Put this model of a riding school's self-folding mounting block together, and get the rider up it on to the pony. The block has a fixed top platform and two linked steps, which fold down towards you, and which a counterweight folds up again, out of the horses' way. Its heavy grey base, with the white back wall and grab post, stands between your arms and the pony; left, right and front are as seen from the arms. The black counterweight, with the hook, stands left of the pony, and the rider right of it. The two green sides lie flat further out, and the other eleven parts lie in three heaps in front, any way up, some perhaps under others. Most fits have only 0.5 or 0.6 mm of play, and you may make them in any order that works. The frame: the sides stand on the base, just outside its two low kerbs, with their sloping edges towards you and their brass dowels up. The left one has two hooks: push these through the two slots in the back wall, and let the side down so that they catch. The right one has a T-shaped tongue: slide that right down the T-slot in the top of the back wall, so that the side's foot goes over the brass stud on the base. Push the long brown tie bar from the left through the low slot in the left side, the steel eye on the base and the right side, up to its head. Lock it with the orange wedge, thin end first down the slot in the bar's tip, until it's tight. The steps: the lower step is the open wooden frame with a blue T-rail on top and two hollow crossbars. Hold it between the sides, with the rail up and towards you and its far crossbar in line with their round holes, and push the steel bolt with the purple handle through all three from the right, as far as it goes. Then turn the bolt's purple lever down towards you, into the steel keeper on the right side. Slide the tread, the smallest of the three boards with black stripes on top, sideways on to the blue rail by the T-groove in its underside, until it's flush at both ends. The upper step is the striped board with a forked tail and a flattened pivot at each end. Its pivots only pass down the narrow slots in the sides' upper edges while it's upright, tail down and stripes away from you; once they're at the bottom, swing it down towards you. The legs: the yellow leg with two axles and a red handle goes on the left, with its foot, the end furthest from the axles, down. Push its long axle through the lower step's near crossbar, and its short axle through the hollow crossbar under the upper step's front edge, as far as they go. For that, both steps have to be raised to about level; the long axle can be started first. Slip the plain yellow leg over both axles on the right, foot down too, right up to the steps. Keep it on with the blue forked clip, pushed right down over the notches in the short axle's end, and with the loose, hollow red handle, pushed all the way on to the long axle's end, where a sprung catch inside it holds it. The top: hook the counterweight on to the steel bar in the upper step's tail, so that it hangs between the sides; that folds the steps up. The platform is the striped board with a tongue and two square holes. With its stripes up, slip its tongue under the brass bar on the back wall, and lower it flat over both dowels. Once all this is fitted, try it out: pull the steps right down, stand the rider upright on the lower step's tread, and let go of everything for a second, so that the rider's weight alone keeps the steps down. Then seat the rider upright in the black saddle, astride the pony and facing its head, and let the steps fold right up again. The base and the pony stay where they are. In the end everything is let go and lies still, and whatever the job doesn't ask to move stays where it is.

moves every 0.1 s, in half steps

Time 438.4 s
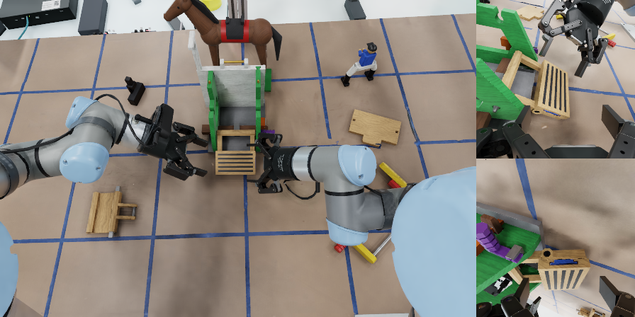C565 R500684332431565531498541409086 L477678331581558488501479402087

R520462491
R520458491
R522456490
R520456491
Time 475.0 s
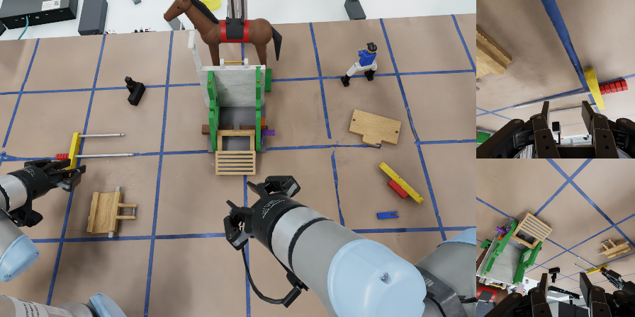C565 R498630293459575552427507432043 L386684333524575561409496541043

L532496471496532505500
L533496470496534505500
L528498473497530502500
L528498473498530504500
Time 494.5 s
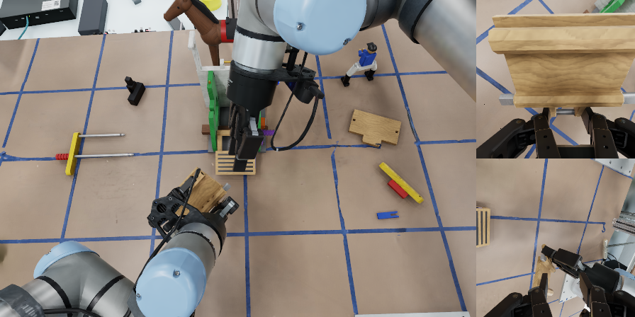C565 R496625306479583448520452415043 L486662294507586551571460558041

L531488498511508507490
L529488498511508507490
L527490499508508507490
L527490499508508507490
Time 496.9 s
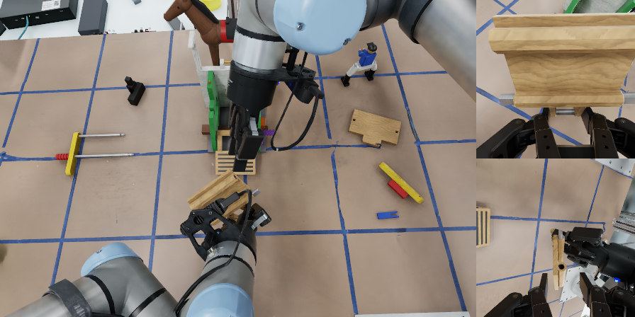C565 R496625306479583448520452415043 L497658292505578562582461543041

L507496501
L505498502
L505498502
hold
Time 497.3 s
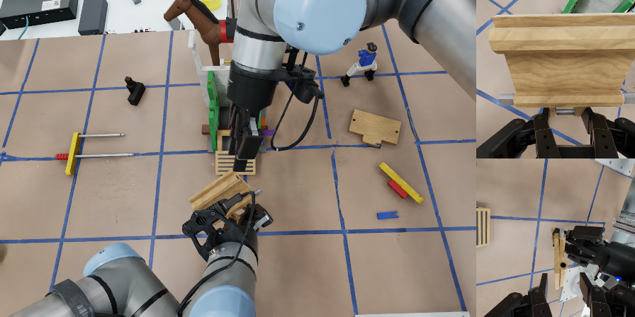C565 R496625306479583448520452415043 L498657292505578563583462541041

hold
hold
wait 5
R498508497500500500494
R498514492500500500494
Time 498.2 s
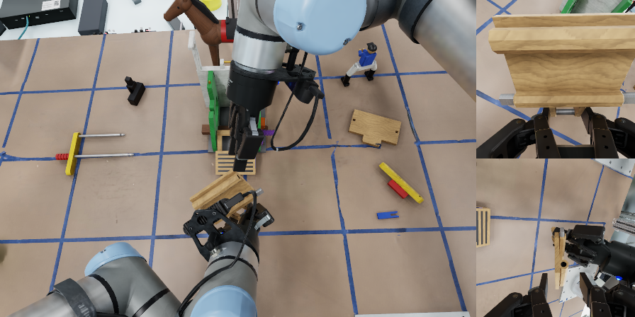C565 R496625306479583448520452415043 L498657292505578563583461541041

R496522489500500500494
R496524484
R495522487
R495520487
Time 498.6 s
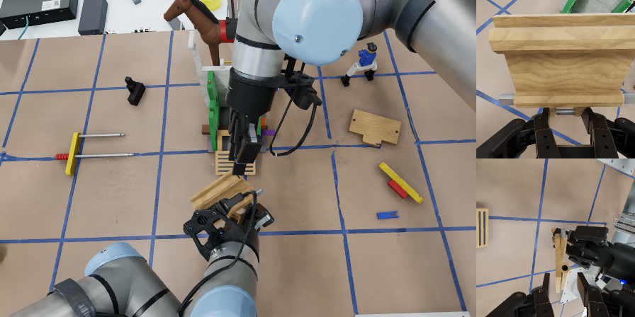C565 R496627305479583448520452415037 L498657292505578563583461541041

R495518487
R495518487
R496516489
R496516489
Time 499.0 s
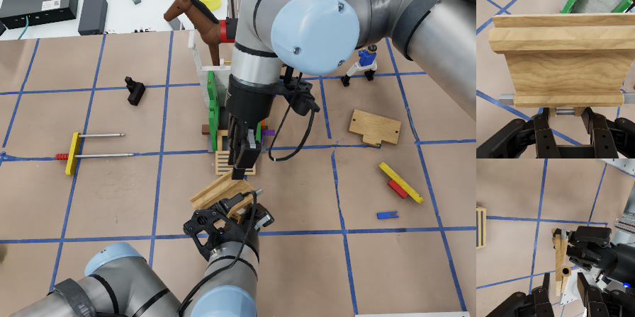C565 R495629304479583448520452415037 L498657292505578563583461541041

R497514490
R497512490
R497512490
R497510490
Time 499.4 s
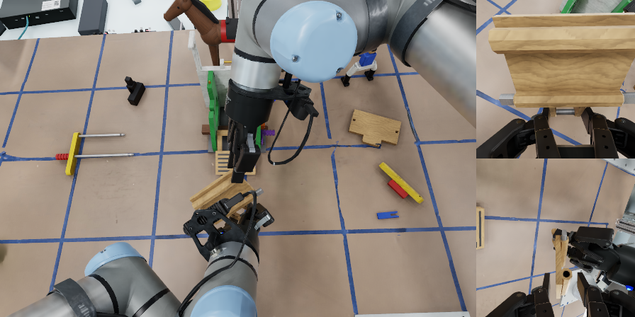C565 R495631303479583448520452415037 L498657292505578563583461541041

R496510493
R496508493
R497506495
R497506495
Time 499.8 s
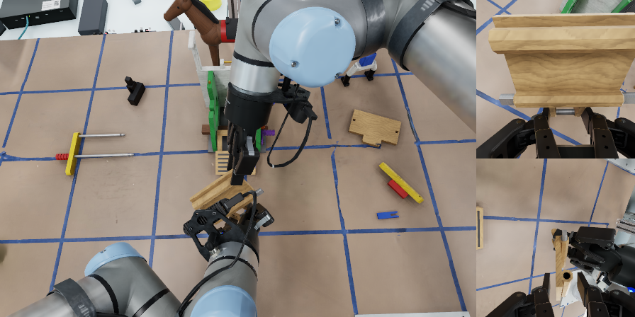C565 R495632302479583448520452415037 L498657292505578563583461541041

R497506495
R499506494
R499506494
R498506492
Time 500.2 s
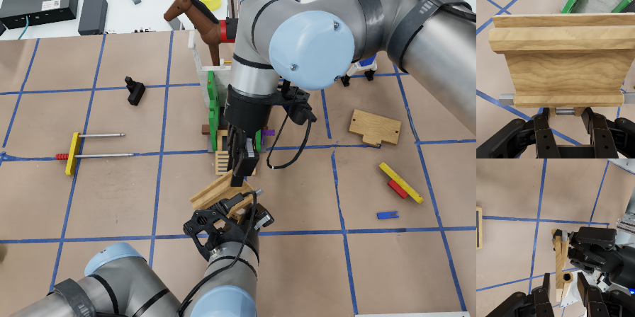C565 R495633302479583448520452415037 L498657292505578563583461541041

R496506493
R496508493
R497508495
R497506495
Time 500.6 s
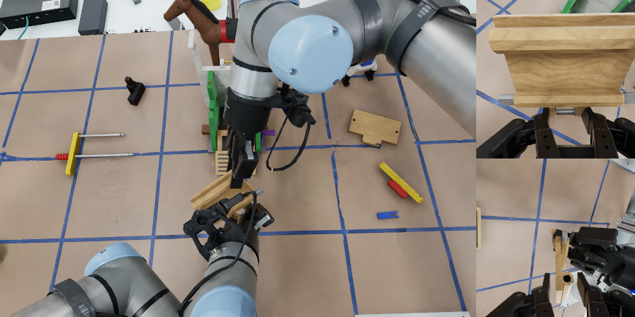C565 R494634301479583448520452415037 L498657292505578563583461541041

R498504497
R498502497
hold
hold
R499500498499500498462
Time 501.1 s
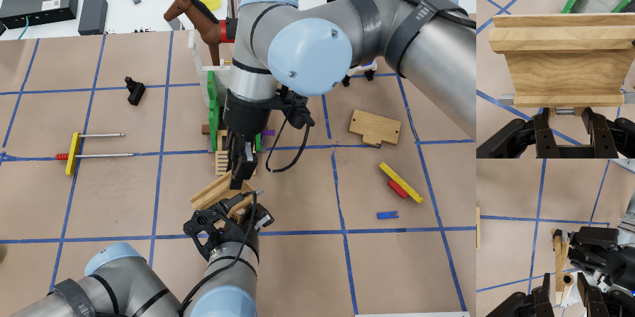C565 R494634301479583448520452415037 L498657292505578563583461541041

R500500500499500498462
R500500500499500498462
hold
R501500502500500500476
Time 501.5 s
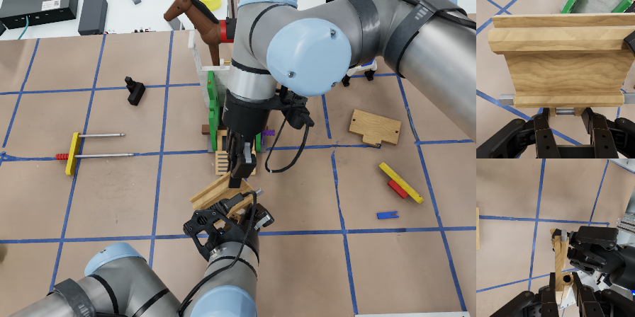C565 R494634301479583448520452415023 L498657292505578563583461541041

R501500502500500500477
R501500502500500500477
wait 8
L500500500500500500530
L500500500500500500530
L500500500500500500530
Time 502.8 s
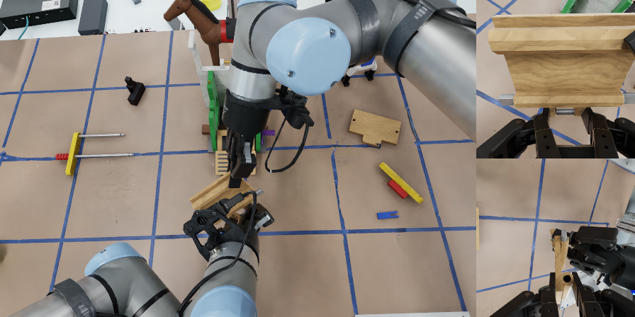C565 R494634301479583448520452415023 L498657292505578563583461541043

L500500500500500500530
L500500500500500500526
L500500500500500500510
hold
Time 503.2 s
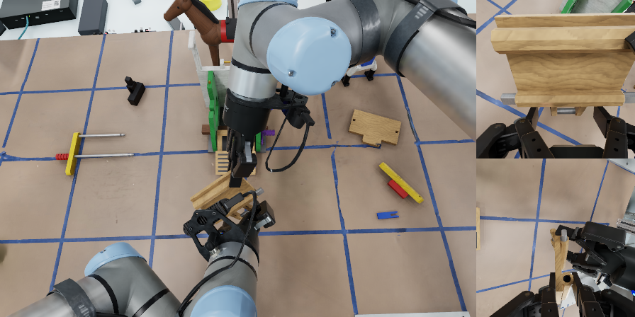C565 R494634301479583448520452415023 L498657292505578563583461541071

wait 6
L498490492
L498482485
L496478481
L498472476
L497468474
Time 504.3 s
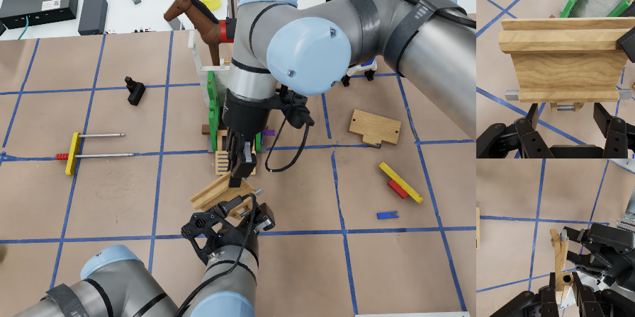C565 R494634301479583448520452415023 L498655290505578563583461541071

L498466471
L499468473
L500466475
L500468475
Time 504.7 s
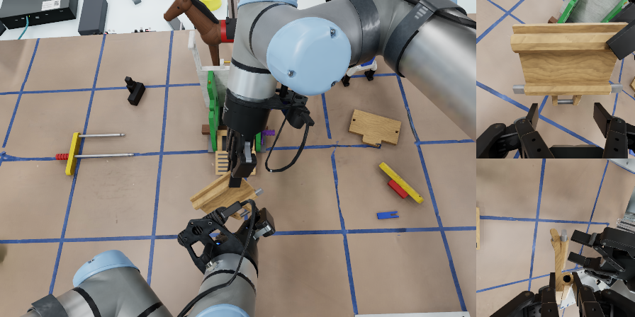C565 R494634301479583448520452415023 L498651287505578563583462541071

L499476482
L500482488
L501490493
L501494497
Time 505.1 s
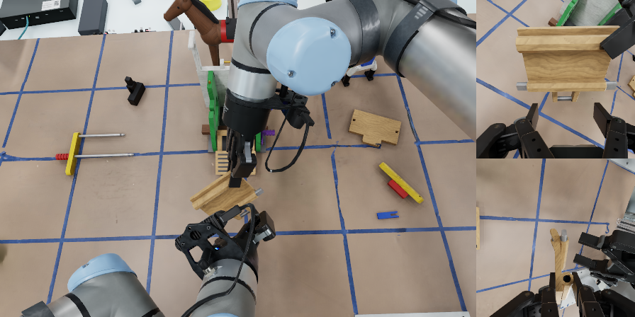C565 R494634301479583448520452415023 L498649285505578563583462541071

L502496499
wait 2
R502502515503504505490
R506508556510514517490
R518510614523526533490
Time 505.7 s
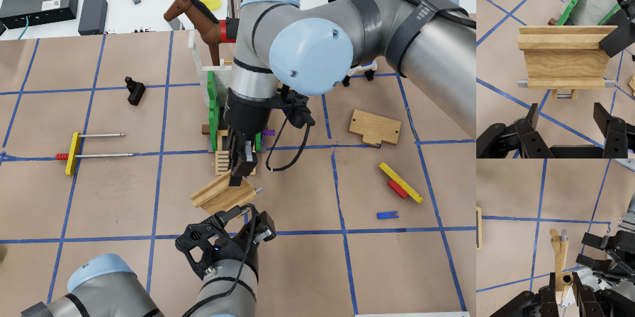C565 R494635303476583450519453414023 L498649285505578563583462541071

R535508668536538548490
R554500701546544557490
R568490703550544557490
R566484670544536546490
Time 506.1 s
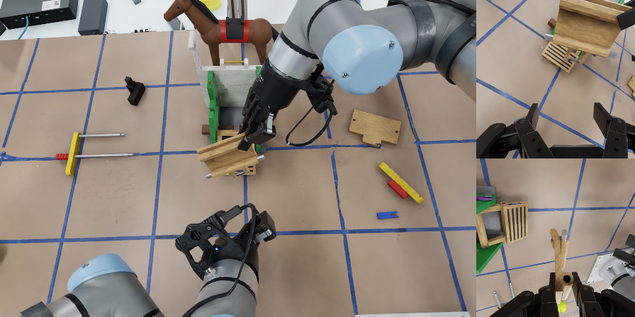C565 R499635324452582469512471405023 L498648285505578563583461541071

R553484617532524532490
R535488570520514519490
R519492538512508509490
R510494517506504506490
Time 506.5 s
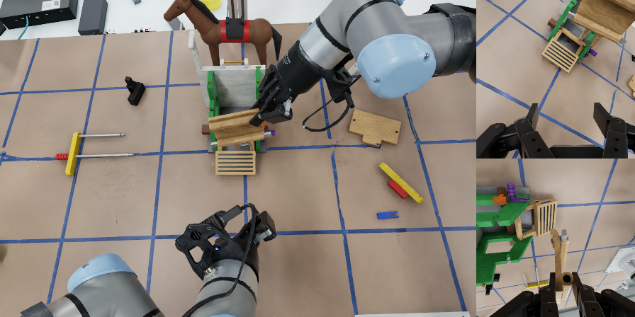C565 R504634335442579482507482402023 L498648285505578563583461541071

R505496509
R502496503
hold
hold
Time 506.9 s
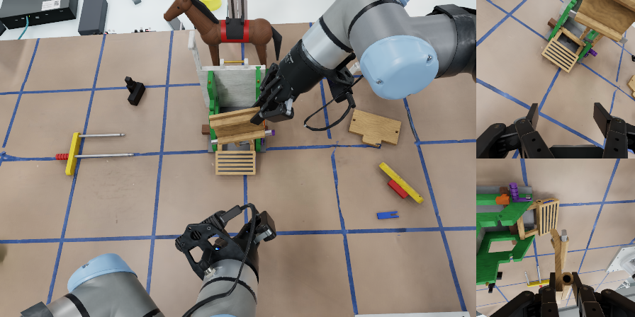C565 R505634336441579483506483402023 L498648285505578563583461541071

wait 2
R498506517504502502490
R493522557511506507490
R487542606520512514490
R485562644526516522490
